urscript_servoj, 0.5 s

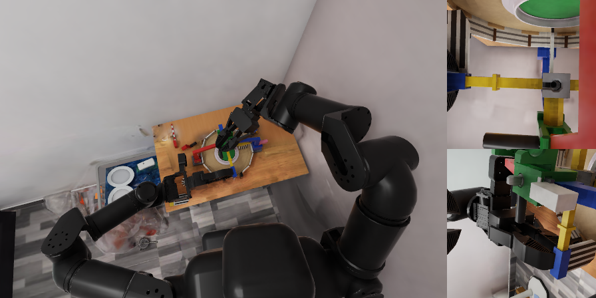R joints 34 -177 -13 -95 56 33 -74, 392 32 237, -43 69 -57, -89 -44 14, 14. L joints -79 69 -110 -120 146 24 -24, 326 12 103, 11 -99 -3, 3 -3 100, 16. Camera 163 52 908, 31 -4 -95, -15 -99 -1
servoj([0.5982, -3.0892, -0.2217, -1.6540, 0.9854, 0.5746, -1.2885]) # right
rq_move(216) # right
servoj([-1.3863, 1.1969, -1.9150, -2.1020, 2.5476, 0.4163, -0.4276]) # left
rq_move(212) # left

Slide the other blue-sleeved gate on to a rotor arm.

rq_move(214) # right
servoj([-1.3943, 1.1843, -1.9103, -2.0762, 2.5591, 0.4302, -0.4318]) # left
rq_move(255) # left
